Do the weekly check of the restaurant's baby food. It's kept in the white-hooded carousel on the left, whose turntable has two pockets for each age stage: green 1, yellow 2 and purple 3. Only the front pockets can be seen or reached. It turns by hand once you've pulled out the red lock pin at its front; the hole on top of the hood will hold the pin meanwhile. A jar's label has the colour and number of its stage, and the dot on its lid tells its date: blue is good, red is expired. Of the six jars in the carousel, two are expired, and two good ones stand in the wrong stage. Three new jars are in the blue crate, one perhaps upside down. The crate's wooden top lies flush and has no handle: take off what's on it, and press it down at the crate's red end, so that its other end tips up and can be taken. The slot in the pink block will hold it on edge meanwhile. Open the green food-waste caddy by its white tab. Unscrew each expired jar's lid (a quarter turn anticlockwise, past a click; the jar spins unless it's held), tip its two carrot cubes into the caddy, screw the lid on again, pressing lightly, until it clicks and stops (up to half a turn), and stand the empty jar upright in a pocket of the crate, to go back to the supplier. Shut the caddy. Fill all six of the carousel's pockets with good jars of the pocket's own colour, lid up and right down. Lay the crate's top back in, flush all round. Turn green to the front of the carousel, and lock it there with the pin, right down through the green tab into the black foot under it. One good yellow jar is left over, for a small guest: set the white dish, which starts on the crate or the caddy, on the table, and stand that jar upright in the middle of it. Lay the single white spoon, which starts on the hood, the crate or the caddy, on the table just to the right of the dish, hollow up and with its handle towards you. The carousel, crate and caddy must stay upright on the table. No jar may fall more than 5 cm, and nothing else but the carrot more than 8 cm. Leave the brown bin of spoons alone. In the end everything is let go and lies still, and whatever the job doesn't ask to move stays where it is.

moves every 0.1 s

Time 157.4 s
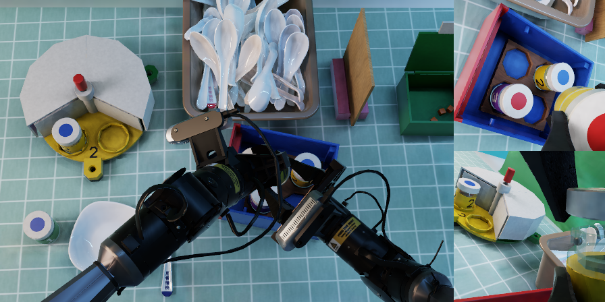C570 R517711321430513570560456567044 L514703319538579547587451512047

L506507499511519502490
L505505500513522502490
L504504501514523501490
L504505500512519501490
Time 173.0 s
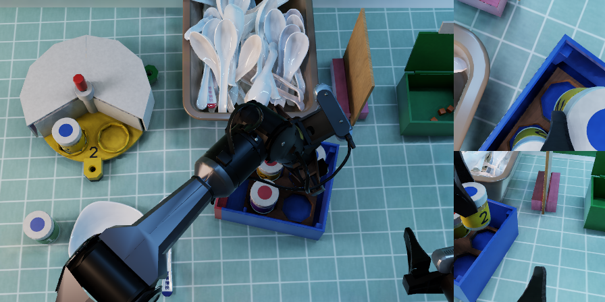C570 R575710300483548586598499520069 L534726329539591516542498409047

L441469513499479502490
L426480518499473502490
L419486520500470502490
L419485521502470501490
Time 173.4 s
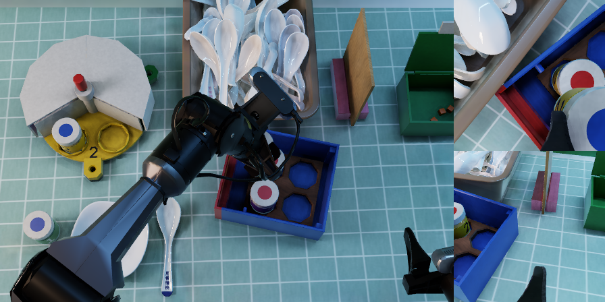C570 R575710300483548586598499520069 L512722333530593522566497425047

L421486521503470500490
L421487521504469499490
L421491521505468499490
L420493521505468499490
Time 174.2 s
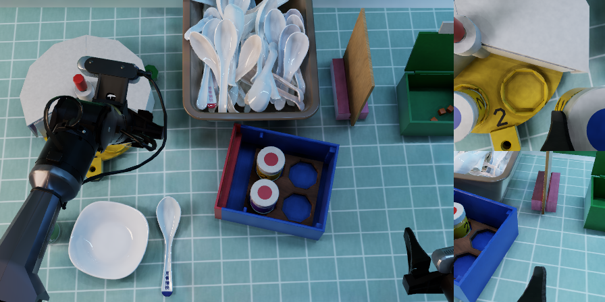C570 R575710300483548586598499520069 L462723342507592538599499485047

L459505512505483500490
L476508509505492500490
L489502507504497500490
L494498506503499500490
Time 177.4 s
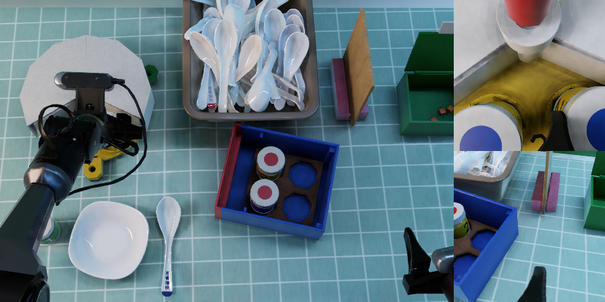C570 R575710300483548586598499520069 L453739347503590544600499495047

L499509495
L499507496
L500504497
L500502499
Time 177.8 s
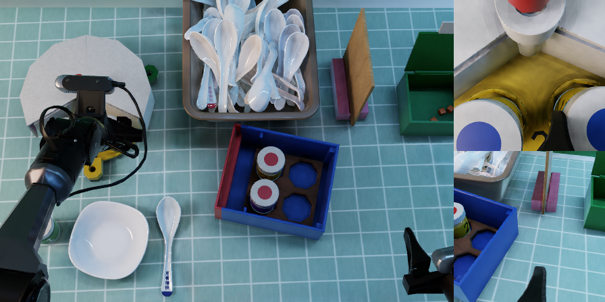C570 R575710300483548586598499520069 L453740346503590543600499495047

hold
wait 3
L500501499500500501514
L500501499500500501514
L500501499499500501511
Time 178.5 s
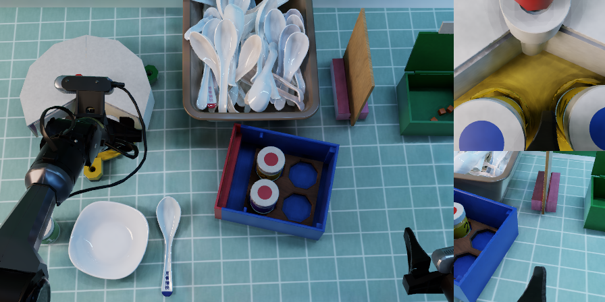C570 R575710300483548586598499520069 L453741346502590543600500496059

hold
hold
hold
hold
L500486499
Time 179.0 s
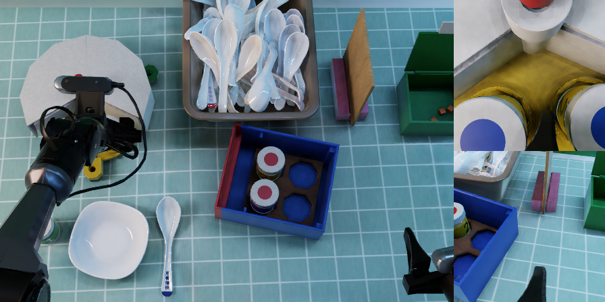C570 R575710300483548586598499520069 L453741346502591542600500496059

L501472499
L502478491499498500500
L503489483498496499500
L505515473496494499500
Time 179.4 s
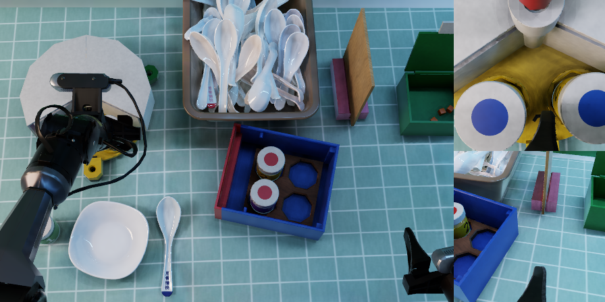C570 R575710300483548586598499520069 L453736343501591540600500499059

L505535465493493500500
L504534470495494500460
L504524480497496500460
L503511492500498500460
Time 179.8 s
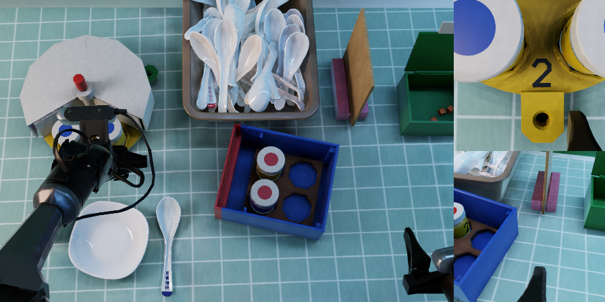C570 R575710300483548586598499520069 L454746333497594534600501506018

L503504498501500499474
L502501500501500499490
L502501500
hold
hold
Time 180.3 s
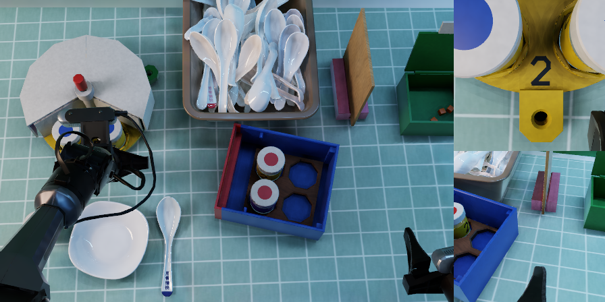C570 R575710300483548586598499520069 L454746333497594534600501507000

hold
hold
hold
hold
L501510499
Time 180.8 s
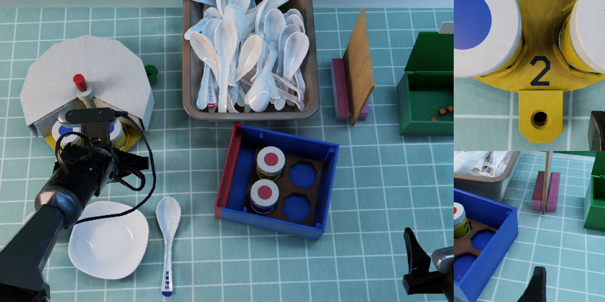C570 R575710300483548586598499520069 L454746333498594535600500506000

L501521500
L481518496500501500500
L461510492501502500500
L452503495503507499500
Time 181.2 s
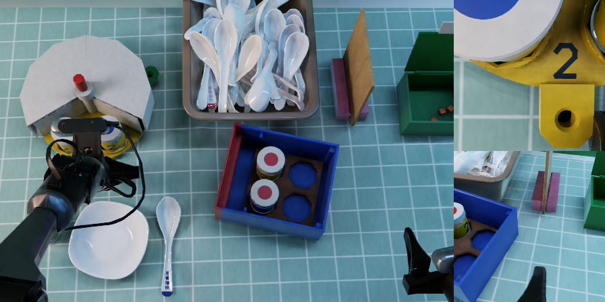C570 R575710300483548586598499520069 L448752331499594534600499504000

L454498500505510498500
L461497504507512496500
L467497507508512495500
L468496511510510491500
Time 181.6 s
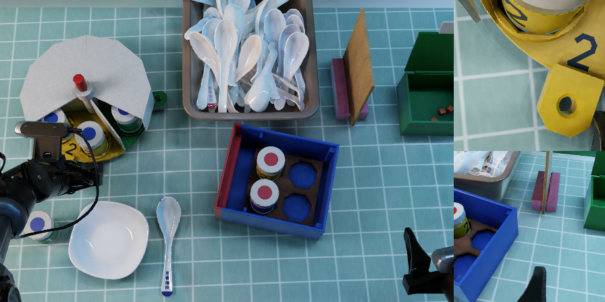C570 R575710300483548586598499520069 L436752331510591540599493492000

L466496514511509489500
L458497526511505481500
L451495538512501474500
L455492549510498477500
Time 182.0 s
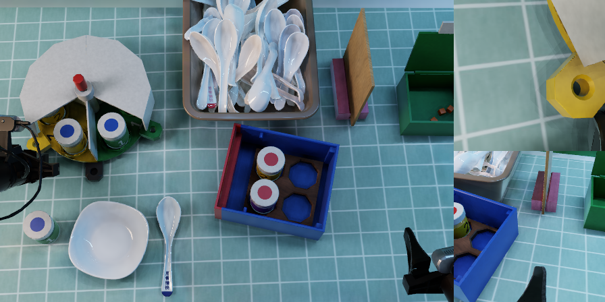C570 R575710300483548586598499520069 L421753339529582550596474487000

L464491552508497482500
L481491537504498489500
L493492521502499493500
L508484492500501499500
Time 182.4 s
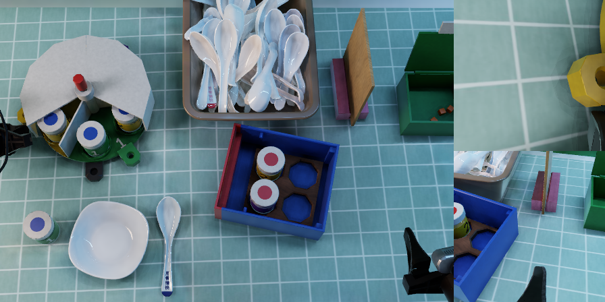C570 R575710300483548586598499520070 L414751350536576554593464489000

L516477471500503503500
L533480457497505514500
L544489453494506523500
L547496463491502524500
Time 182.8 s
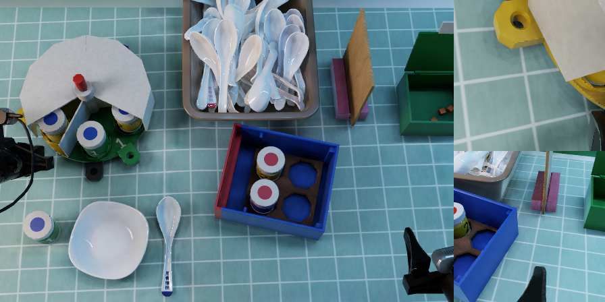C570 R575710300483548586598499520070 L425746337526584548597478485000

L542499474490497521500
L534498484491491515500
L530498489492488511500
L534498493493485508500
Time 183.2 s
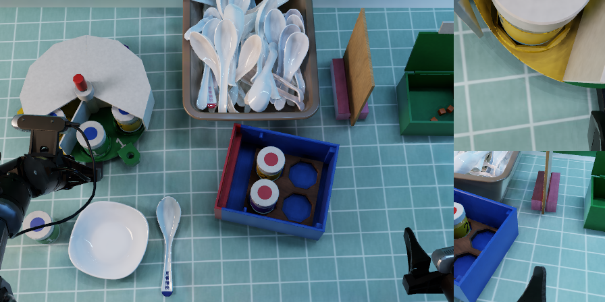C570 R575710300483548586598499520070 L439747331507592538600495493000

L540497497494484506500
L554495510497488504500
L565495522499493502500
L558497529500496501500
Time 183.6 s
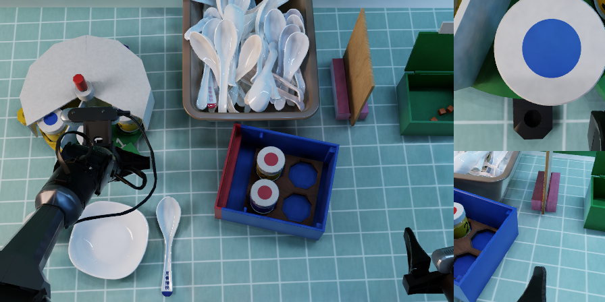C570 R575710300483548586598499520070 L458746335499594535600499504000

L546499531
L526500524
L512500517
L504499509
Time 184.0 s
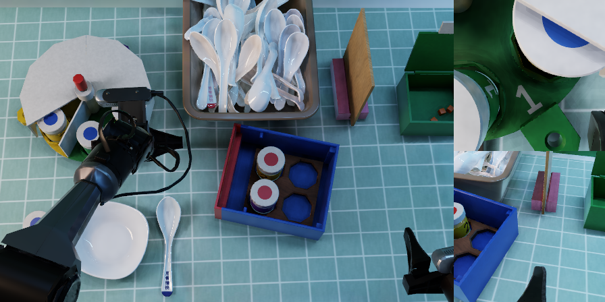C570 R575710300483548586598499520070 L468747342499594535600499506000

L501498504
L499506502
L498516502
L489515492
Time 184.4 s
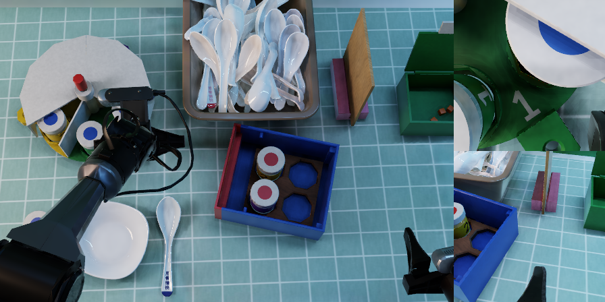C570 R575710300483548586598499520070 L468750342498594535600500506000

L480510481
L467504475
L457499475
L457498481
